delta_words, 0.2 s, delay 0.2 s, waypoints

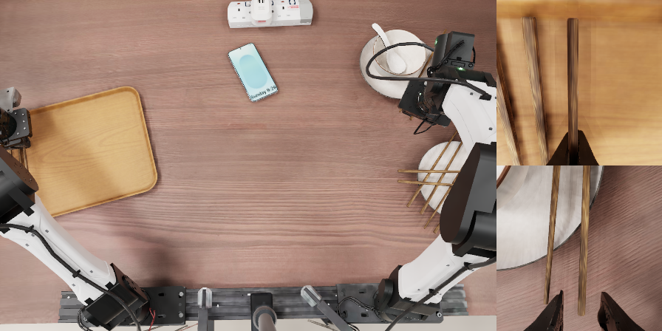R 358 829 388, 14 95 29, 89 1 -46, 20. L -506 873 328, 1 100 -2, 96 0 28, 3. Camera 889, -1 95 30, 100 1 0

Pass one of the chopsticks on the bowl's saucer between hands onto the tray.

R down 6 away 2 tipaway 0 close 1 L right 2 down 2 tipright 1 open 10
